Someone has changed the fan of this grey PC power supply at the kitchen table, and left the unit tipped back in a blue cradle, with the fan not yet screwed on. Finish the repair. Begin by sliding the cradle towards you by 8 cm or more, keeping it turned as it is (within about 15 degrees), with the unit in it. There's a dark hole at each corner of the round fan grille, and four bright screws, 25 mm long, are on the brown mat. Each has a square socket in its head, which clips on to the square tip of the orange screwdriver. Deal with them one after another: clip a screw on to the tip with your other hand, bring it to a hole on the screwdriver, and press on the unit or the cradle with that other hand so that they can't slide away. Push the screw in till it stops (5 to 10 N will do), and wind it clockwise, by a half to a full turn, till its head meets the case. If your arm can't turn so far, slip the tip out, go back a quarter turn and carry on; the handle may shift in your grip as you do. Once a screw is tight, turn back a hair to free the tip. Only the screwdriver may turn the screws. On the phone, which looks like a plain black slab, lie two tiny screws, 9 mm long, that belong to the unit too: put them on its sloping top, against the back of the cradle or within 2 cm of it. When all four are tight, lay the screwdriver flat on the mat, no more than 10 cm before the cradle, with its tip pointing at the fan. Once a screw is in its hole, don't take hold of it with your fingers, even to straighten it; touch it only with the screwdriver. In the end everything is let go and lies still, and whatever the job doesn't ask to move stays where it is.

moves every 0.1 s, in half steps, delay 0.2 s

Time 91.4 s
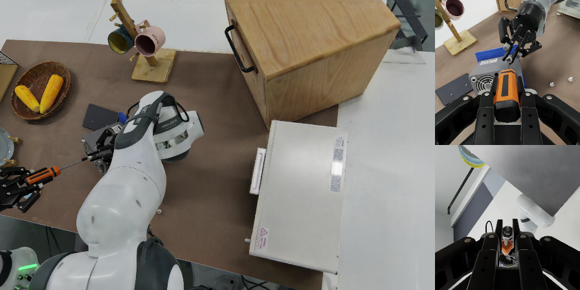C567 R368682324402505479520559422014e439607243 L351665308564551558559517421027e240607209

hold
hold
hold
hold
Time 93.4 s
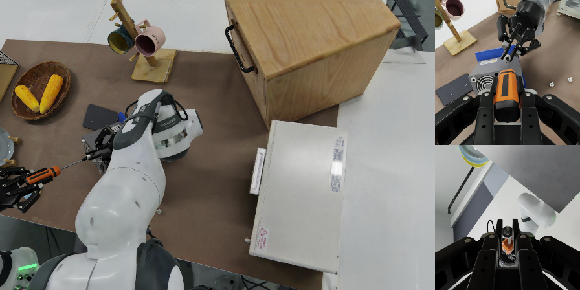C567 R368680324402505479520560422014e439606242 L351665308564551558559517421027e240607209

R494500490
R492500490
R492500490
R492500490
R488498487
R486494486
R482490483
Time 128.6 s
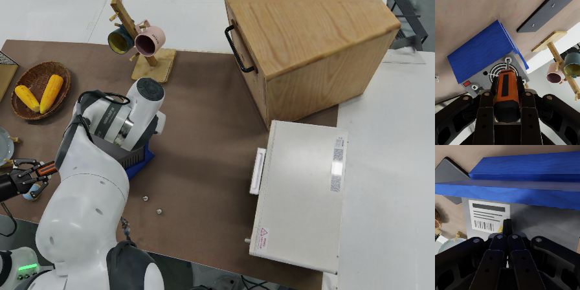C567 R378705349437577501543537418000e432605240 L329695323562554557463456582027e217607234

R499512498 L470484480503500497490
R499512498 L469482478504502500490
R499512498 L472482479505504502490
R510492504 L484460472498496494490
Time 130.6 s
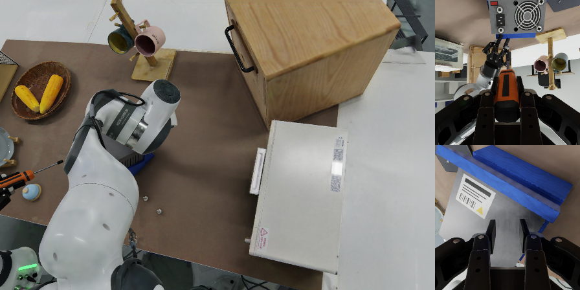C567 R388702342435576499568558456031e436602234 L339654303563553557433500574026e242615196

R547466451540458503500 L514454481482488488490
R542468450540456503500 L511470489458468467490
R537468448543456504500 L507482495435450447490
R533470448543456504500 L501494502419434434490
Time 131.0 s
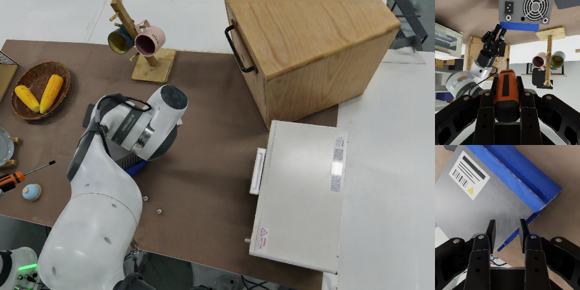C567 R393702336434576498574564482031e437601229 L341646299564551557428512569026e237614199

R531474448543458504500 L494502507412428428490
R526476448544458506500 L493502505408424423490
R524476449544458506500 L491500504407424421490
R521480450544458506500 L490500502406422420490
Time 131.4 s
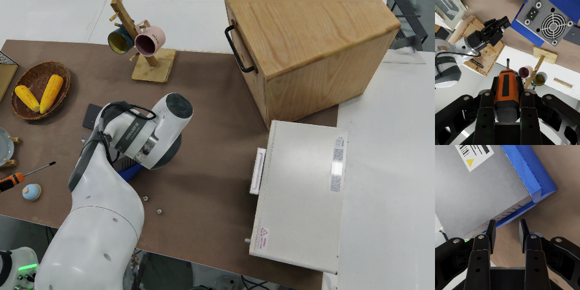C567 R396703330434575498575566510031e437599224 L343646299564552557425559530026e235612202

R519480451544458506500 L490498502406422420490
R513484452544458506500 L490498502406422418490
R511486452546458507500 L488498503406422418490
R506488452546458507500 L487498505404422418490
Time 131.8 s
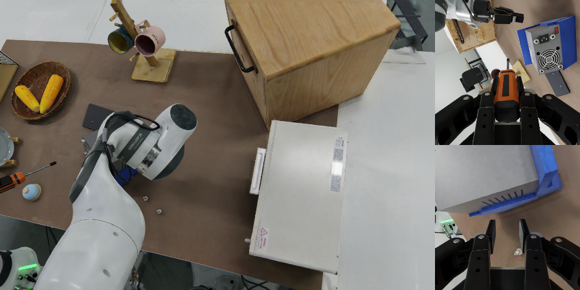C567 R397704323434575497568562538031e437598220 L343646298564552557455585473026e236612203

R504492453546460507500 L483500507404420418490
R503494455547460504500 L483502505404420418490
R500494457549462504500 L484502504404420418490
R499496460549462504500 L493526514425436438490
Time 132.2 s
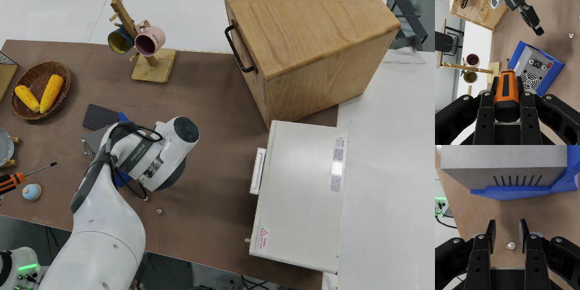C567 R396707315432573496555555562031e437598215 L343645299564552556507569428026e236612202

R496496458549460504500 L504548524447452455490
R496494465546464503500 L514572535460462467490
R498492473545468503500 L523586545466466471490
R500490478540472503500 L525590544470468475490
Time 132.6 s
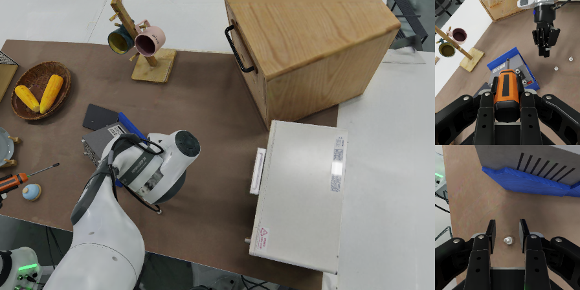C567 R395710309431572496542544579031e437597212 L344648299564552556538541417026e237611203

R501494480540472503500 L522584543474470478490e535484516
R500494485540472503500 L518572538476474479490
R502494488536474504500 L512556534480476482490
R502498495536474504500 L504536524486482486490
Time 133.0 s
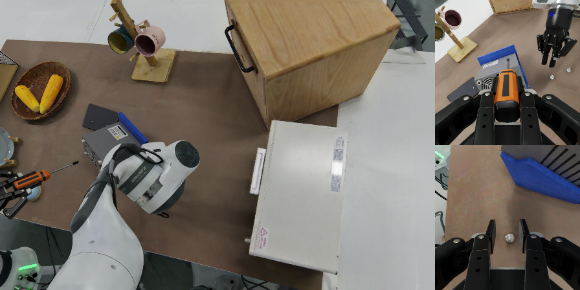C567 R394713305431572496528532591031e437597209 L350660304564553556551526418026e240609206

R504502498536476504500 L498518516491486489490
R503504503534478503500 L495506509494488492490
R505500507529484501500 L492500506494490492490
R505498511525484503500 L492500506494490492490
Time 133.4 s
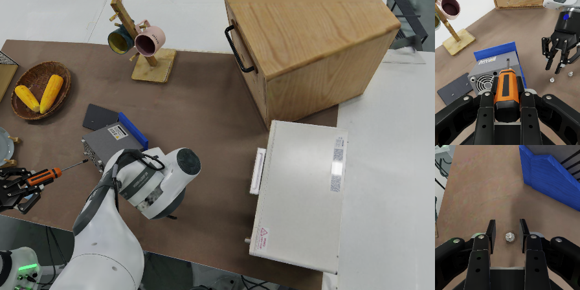C567 R393717301430571497514518597031e437597209 L352665307563554557556520420026e243607209

R504498516525486503500 L492500506497490493490
R505500517525484503500 L490500506498492494490
R505504517525484503500 L490500506498494496490
R505504517523486503500 L491498504
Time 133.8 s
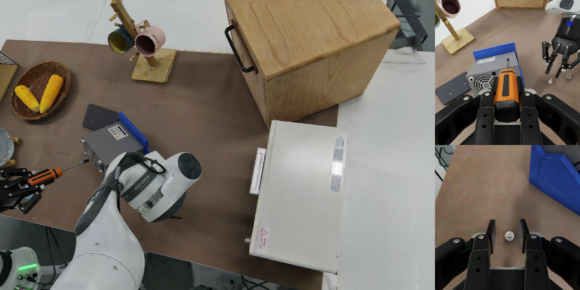C567 R393719301430572497506510599031e437597210 L352666307563553557558517420026e243607209

R506500519519490503500 L493496503
R506494519514494503500 L496496502
R504488520512496502500
R504484520512498502500
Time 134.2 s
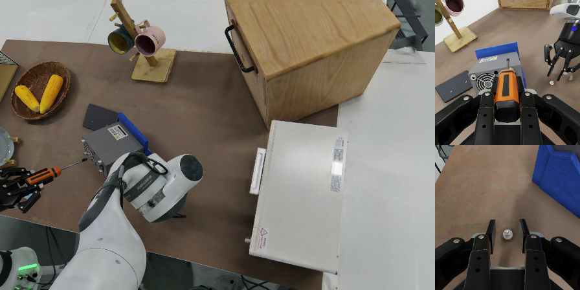C567 R393722300430571497500505600031e437597211 L351665308562553558560516422026e242607208

R502482521512498502500
R505482522512500502500
R503482518509500501500
R502484514507500501500
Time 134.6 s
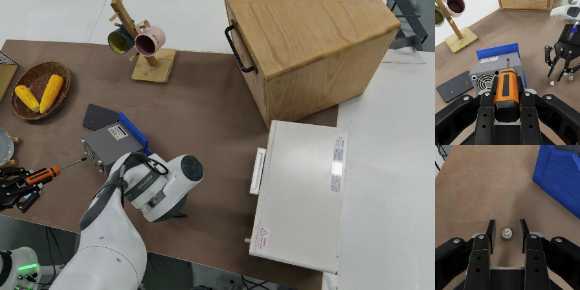C567 R393722301430571498499502600031e437597212 L350665308562552558560516422026e242608208

R499488507
R499492503
R499496498
hold
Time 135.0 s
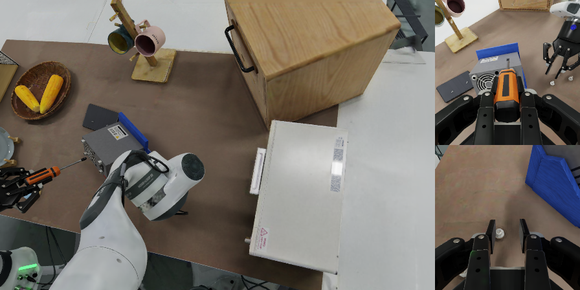C567 R394720303429571500499499600031e437597211 L350665308562552558560516422026e242608208

hold
R500502496
R500502496
R500502496
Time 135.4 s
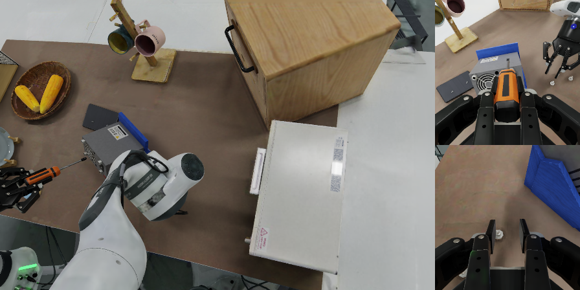C567 R394720303429571500499499600031e437597211 L350666308562553558560516422026e242607208

R500502496
R500502496
hold
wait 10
R498514494 L499502498497496497490
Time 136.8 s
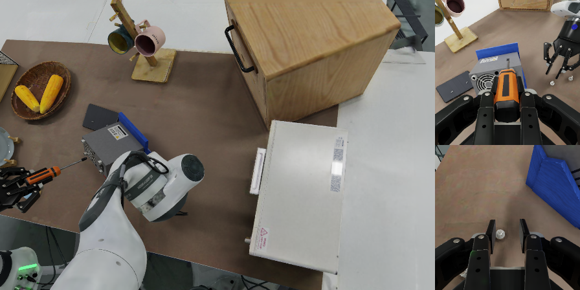C567 R394720303429571500499499600031e437597211 L351665308562552558560516422026e242607208

R493526488 L499502498493494492490
R493526488 L499502498493492492490
R491532489 L496504500490490491490
R492532490 L494504502487488490490
R490534491 L493506503487488490490
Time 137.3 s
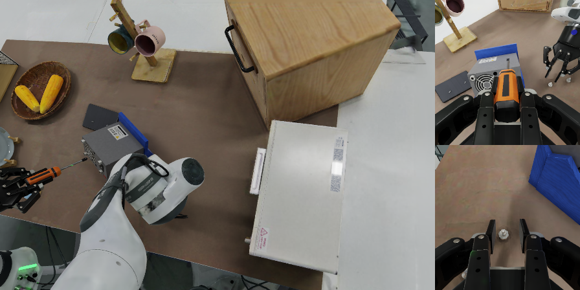C567 R393722301429571501501499600031e437597211 L351665308563552558561513422026e243607208

R491530495 L492506501491490493490
R493530499 L492506501491492495490
R494530502 L491506499494494496490
R495528504 L491506499495494498490
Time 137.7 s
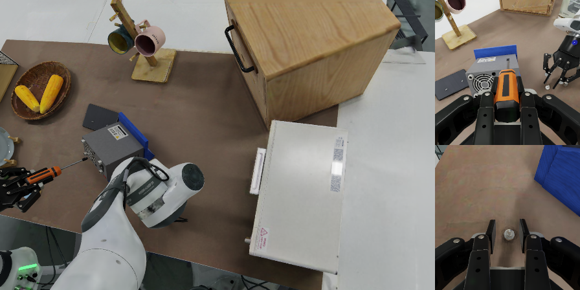C567 R392724299429571501501499600031e437597211 L352665308563552558563509423026e243607208

R496528506 L491506499495494498490
R496530506 L492506501
R496528506 L494504500
R496524506 L497504497
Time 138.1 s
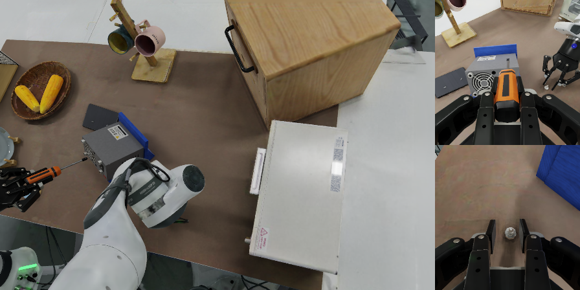C567 R392727299429571501501499600031e437597213 L351665308562553558565506424026e243607208

R494518507 L498502496
R494514507
R494512507 L499496498
R495510509 L497496499
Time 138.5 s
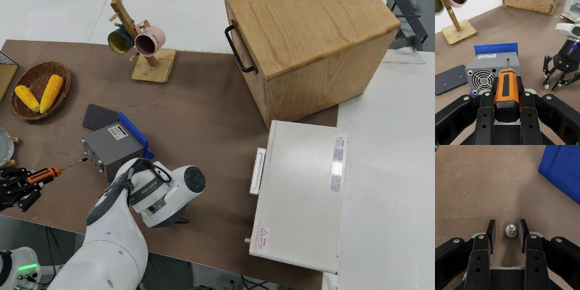C567 R392729299429571501501499600031e436598215 L351666308562553558566506425026e244607207

R497506510 L498496501
R499504509
R500502506
hold
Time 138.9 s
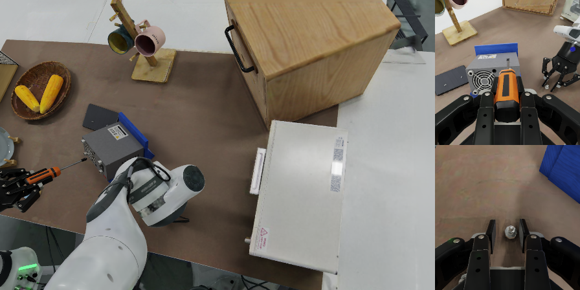C567 R392730299429571500499499600031e436598217 L350665308562553558566506425026e243608207

hold
R501496497
R501496497
R501496497
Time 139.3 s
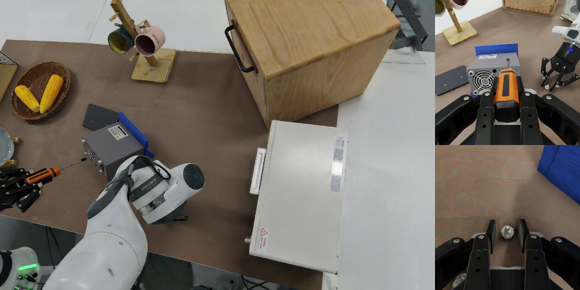C567 R392730300429571500499499600031e436598218 L350665308562553558566506425026e243608207

R501496497
R501496497
R501496497
R501496497
R501496497498500501469
R499496498498500501469
R499496498498500501470
R498498496500500500486
R498498496500500500486
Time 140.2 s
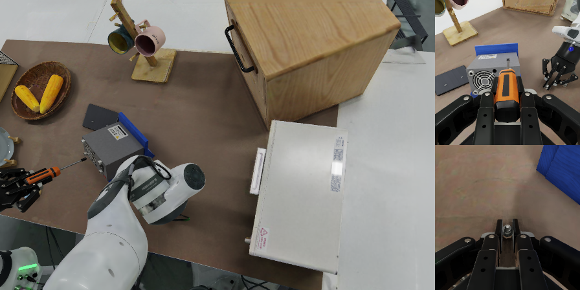C567 R392730300429571500500499600014e436598217 L350665308562553558566506425026e243608207

R498498496500500500486
R501498497
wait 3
R501474497
R499448498
R498432501490506502490
R499426503484510504490
R500436506473518507490
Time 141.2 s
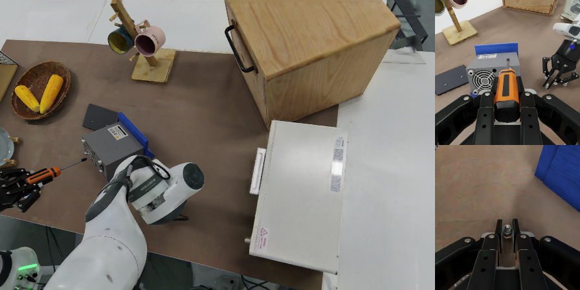C567 R391726300428570500500500600014e436597214 L350666308562553558566506425026e244608207

R502448510465524510490
R503458514459526510490
R503464518455528512490
R502464521453526511490
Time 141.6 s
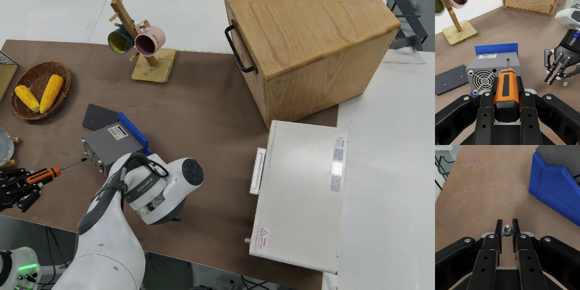C567 R390716301424565500511514598014e437597209 L350666308562553558566506425026e244608207

R501464523453526511490
R501466523452526509490
R502470525450524510490
R502472525448524511490
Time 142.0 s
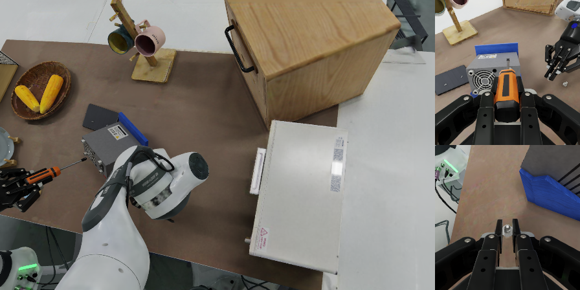C567 R389709302420559498524535591014e438597209 L350666308562553558566506425026e244608207

R501472528448522511490
R501474530447522509490
R500474532447520509490
R500472532445520509490
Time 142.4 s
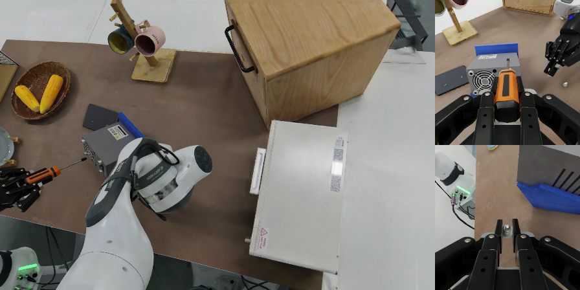C567 R389703304415553495531557576014e438597210 L350665308562553558566506425026e244608207

R498472533445520509490
R498474533445520509490
R497476534444520510490
R495476535444520510490
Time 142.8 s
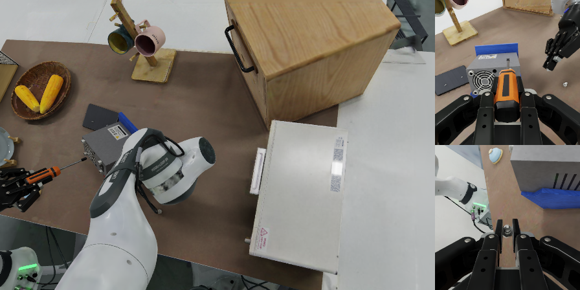C567 R388696306412547492535575556014e439597213 L350665308562553558566506425026e244608207

R494478537444518510490
R492480538444518510490
R491484541444516510490
R491486541441516509490
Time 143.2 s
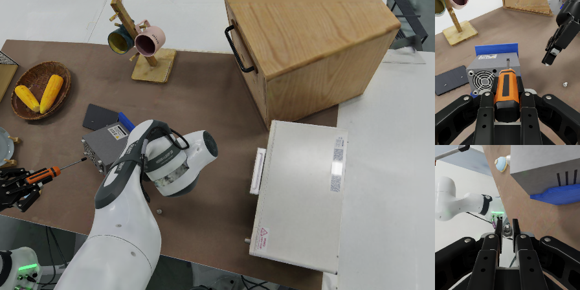C567 R387691308409540489535588532014e439598216 L350665308562553558566506425026e244608207

R491488541441514509490
R487490542441514509490
R484490545441512509490
R480492547440510507490
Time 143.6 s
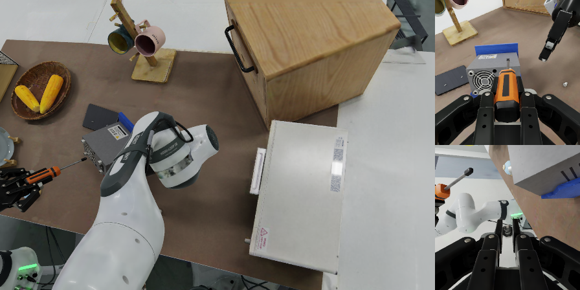C567 R385687311406532487532595505014e440599221 L350665308562553558566506425026e244608207

R479496550440510507490
R475500549440508507490
R471506551440508507490
R467512550440506505490
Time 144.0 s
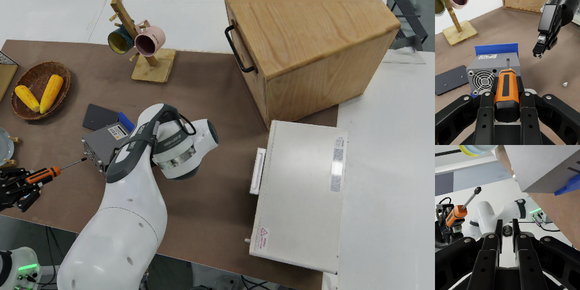C567 R382683314404524485527594478014e440600227 L350665308562553558566506425026e244608207

R464516549438504506490
R462516550438502506490
R460518551438502506490
R460520551439500504490
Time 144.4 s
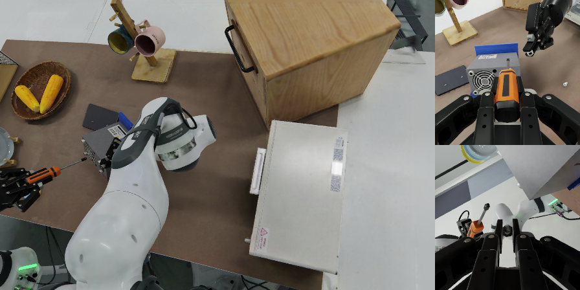C567 R378682319403516483522585452014e440602233 L350665308562553558566506425026e244608207

R463520548441498503490
R471520540453498502490
R472518531464498502490
R473514524472498501490
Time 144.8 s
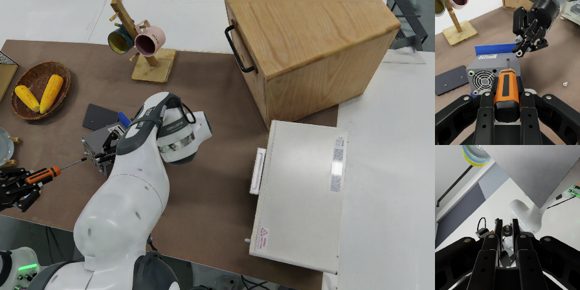C567 R374682323402509480520570432014e439605240 L350665308562553558566506425026e244608207

R473510520474498500490
R476512516480498499490
R476508510485498500490
R476506504488498498490
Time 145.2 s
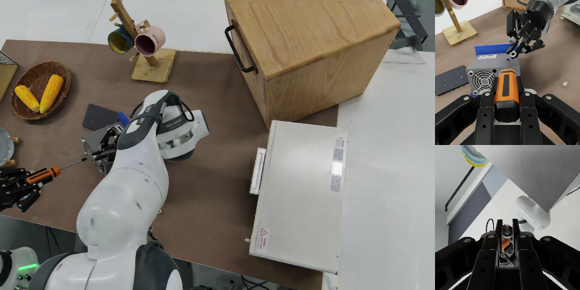C567 R371681324402506480519564426014e439606242 L350665308562553558566506425026e244608207

R480508504489498500490
R485510506490500497490
R489512509490500497490
R490512508490500497490
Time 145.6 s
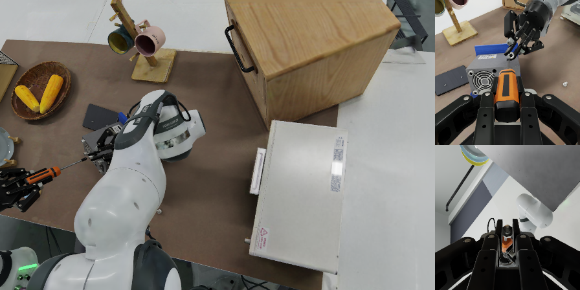C567 R369681324402505479520563425014e438606242 L350665308562553558566506425026e244608207

R490512508492500497490
R490512508493500499490
R493512509493500499490
R496514510
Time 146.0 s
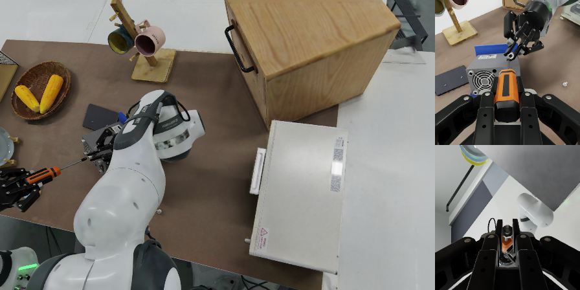C567 R369680323402505479520562424014e438607243 L350665308562553558566506425026e243608207

R500514511
R500512511
R501506508
R500502504
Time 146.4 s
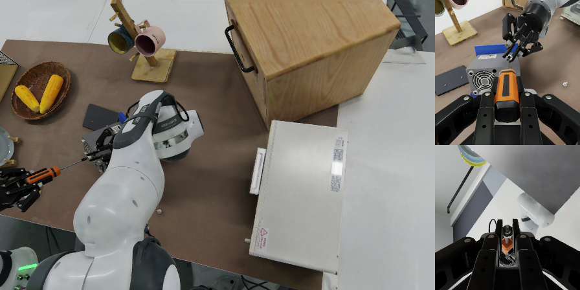C567 R368682324402504478520560422014e438607244 L350665308562553558566506425026e243608207

hold
hold
hold
hold
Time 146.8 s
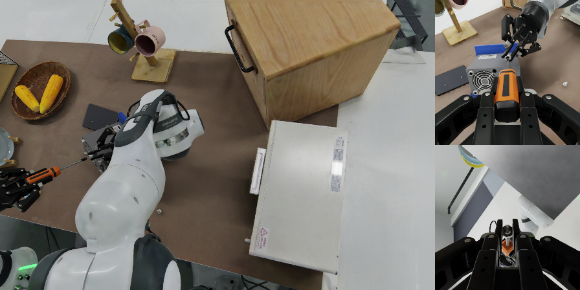C567 R368682325403505478520560422014e438608245 L350665308562553558566506425026e243608207

hold
R498498496
R498496494
R495494493
R494492492
R494492492
R497492493
R500492494
R500492494
R500494494
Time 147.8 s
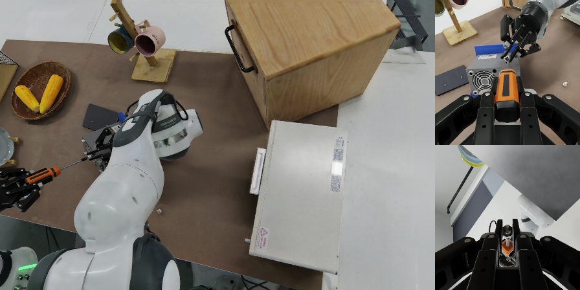C567 R367682325403504478520560422014e437607244 L350665308562553558566506425026e243608207

R500496494
R499498492
R496498491
R494498492
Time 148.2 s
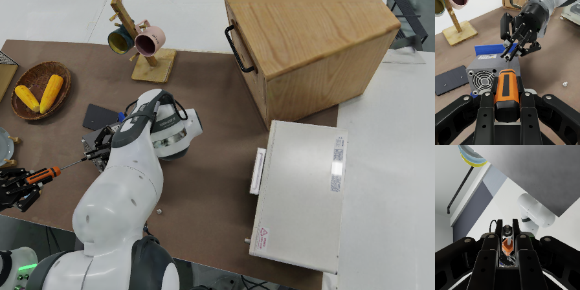C567 R367681324402505478520560422014e437607243 L350665308562553558566506425026e243608207

R493498494
R493496494
R494496496
R497498497
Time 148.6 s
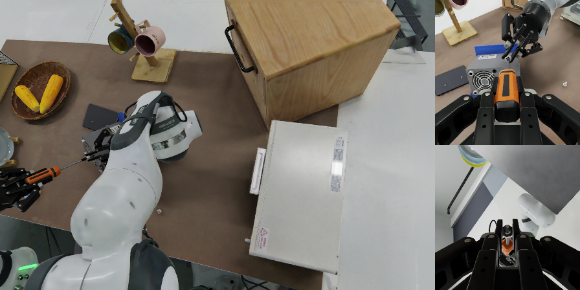C567 R367681323402505479520560422014e437606242 L351665308562553558566506425026e243608207

R497498499
R497498499
R497498499
R494494496
R491492493
R487490490
R483486485
R485488485
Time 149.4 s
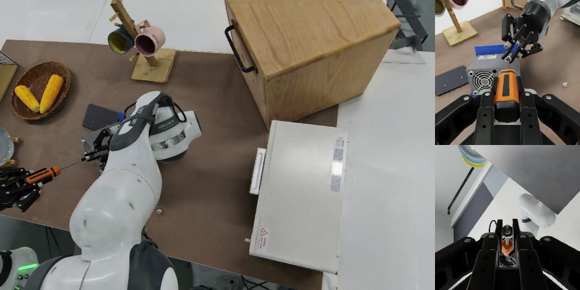C567 R367681323402505479520560422014e437606242 L350665308562553558566506425026e243608207

R485488485
R485488485
R485488485
R485488485
